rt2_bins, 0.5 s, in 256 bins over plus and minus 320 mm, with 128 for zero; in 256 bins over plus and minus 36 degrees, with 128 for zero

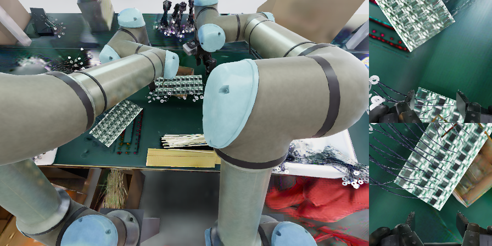R 666 -48 104, 0 -2 -100, 81 58 -2, 64. L 587 186 87, -1 -1 -100, 92 39 -1, 65. Camera 63 2 761, 44 3 -90, 3 -100 -2

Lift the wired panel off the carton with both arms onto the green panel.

0 128 128 128 128 128 128 66 126 127 130 128 128 144 66
